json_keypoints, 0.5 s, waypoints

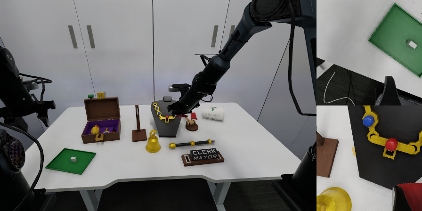R 387 -85 150, 51 26 -82, 33 -94 -9, 29. L 229 402 222, 23 10 -97, 39 -92 -1, 49. Camera -175 34 505, 87 -5 -48, -6 -100 0
{"right": {"points": [325.3, -115.7, 248.3, 378.6, -61.6, 152.2, 395.0, -108.0, 147.9]}, "left": {"points": [201.2, 389.2, 338.0, 242.7, 369.8, 221.8, 216.1, 433.6, 222.2]}}

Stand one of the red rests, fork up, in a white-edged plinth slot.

{"right": {"points": [256.9, -67.3, 247.9, 255.6, -58.1, 127.8, 273.4, -67.2, 128.6]}, "left": {"points": [201.2, 389.2, 338.0, 242.7, 369.5, 221.8, 216.0, 433.7, 222.2]}}
